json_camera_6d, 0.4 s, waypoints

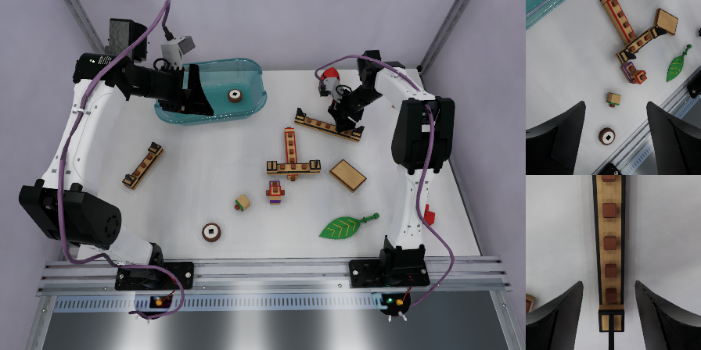R 249 -167 1017, -46 28 84, 34 -82 46, 51. L -145 -155 740, 66 -4 75, 74 23 -64, 63. Camera 872, -1 -48 -88
{"right": {"position": [0.249, -0.167, 1.017], "rotation": [-0.818, -0.502, -0.282, 0.345, -0.819, 0.458], "gripper": 0.051}, "left": {"position": [-0.145, -0.155, 0.740], "rotation": [0.145, -0.973, -0.179, 0.736, 0.227, -0.637], "gripper": 0.063}}

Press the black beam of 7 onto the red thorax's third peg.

{"right": {"position": [0.241, -0.155, 1.052], "rotation": [-0.812, -0.511, -0.281, 0.361, -0.819, 0.445], "gripper": 0.052}, "left": {"position": [-0.145, -0.155, 0.740], "rotation": [0.145, -0.973, -0.180, 0.736, 0.228, -0.637], "gripper": 0.063}}
